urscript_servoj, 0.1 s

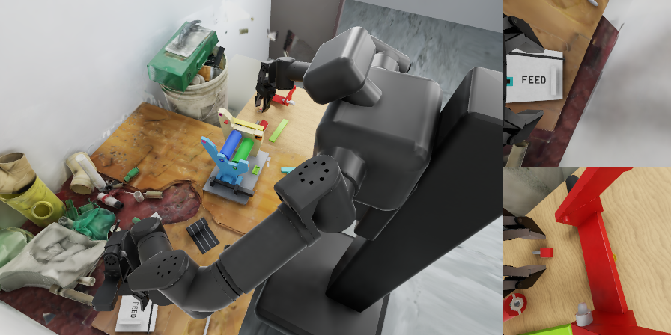R joints -21 -41 18 -64 -157 -18 -70, 436 -452 -10, 12 23 -97, -88 47 0, 41. L joints -66 58 -98 -84 162 -65 74, 397 531 84, -17 48 -86, 89 44 7, 85. Camera -1 540 1028, 25 -52 -82, -90 -44 0
servoj([-0.3635, -0.7216, 0.3055, -1.1223, -2.7325, -0.3156, -1.2271]) # right
rq_move(157) # right
servoj([-1.1552, 1.0088, -1.7116, -1.4691, 2.8261, -1.1342, 1.2843]) # left
rq_move(52) # left

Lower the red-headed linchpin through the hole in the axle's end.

servoj([-0.3752, -0.7074, 0.3151, -1.0925, -2.7293, -0.3004, -1.2155]) # right
rq_move(159) # right
rq_move(53) # left
